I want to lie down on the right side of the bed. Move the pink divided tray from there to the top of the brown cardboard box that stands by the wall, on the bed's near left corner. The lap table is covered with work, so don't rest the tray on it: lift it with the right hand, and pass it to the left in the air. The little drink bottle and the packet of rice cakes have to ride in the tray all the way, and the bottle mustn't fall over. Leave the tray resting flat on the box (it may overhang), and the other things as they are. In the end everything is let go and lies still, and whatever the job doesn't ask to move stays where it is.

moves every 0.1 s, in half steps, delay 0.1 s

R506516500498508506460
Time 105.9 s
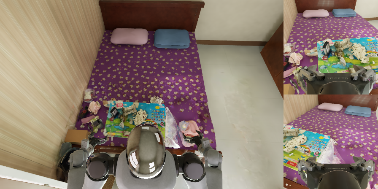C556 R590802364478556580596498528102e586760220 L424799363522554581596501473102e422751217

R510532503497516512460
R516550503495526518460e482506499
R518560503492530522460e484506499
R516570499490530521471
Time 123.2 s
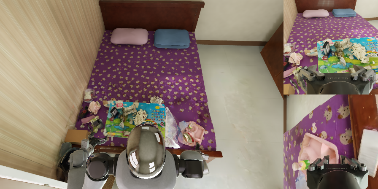C556 R636924381528570565490570429029e593792298 L424799363522554581596501473102e422751217

R494502500
R494502500
hold
hold
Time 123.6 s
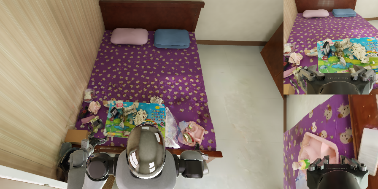C556 R635924381527570566490570429029e592792298 L424799363522554581596501473102e422751217

hold
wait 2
R502506498500500500471
R502510496500500500471
R502506498498500500482
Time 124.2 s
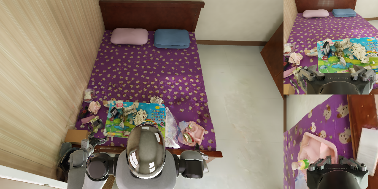C556 R635925380527570566490570429014e592792300 L424799363522554581596501473102e422751217

R500502498498500500492
R500486498500498500492
R504472498500500500492e522500417
R508446503
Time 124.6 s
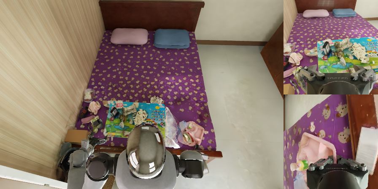C556 R635924379527572564490569428009e593792297 L424799363522554581596501473102e422751217

R509426513
R507444521506498500492
R503470520506498500492
R501490510
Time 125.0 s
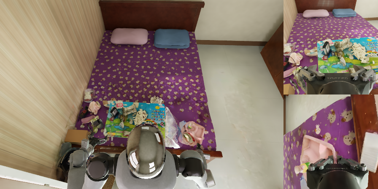C556 R636916379527572564490569428009e597790281 L424799363522554581596501473102e422751217

R506492506
R506492506
R506492506
R506494506
R504496504
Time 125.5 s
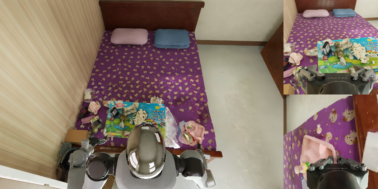C556 R636915380527571565490569428009e598790281 L424799363522554581596501473102e422751217

R502498502
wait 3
R508480503502494502492 L507502515494502498460
R514460505502488502492 L512504529488504493460
R524440508502482502492 L514502533490504493461e421504545
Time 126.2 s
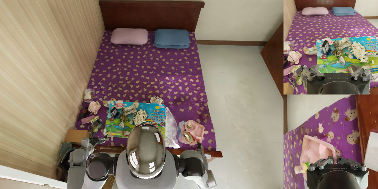C556 R637912380524571566491570429009e600789279 L425799365524556579596499472082e418752219

R517432511504478502492 L508504529490504495481e419484538
R517432511504478502492 L509510519490504495492
R513434509502478502492 L506506523492504495500
R513430511502478502492 L508508523490504495500e404444549
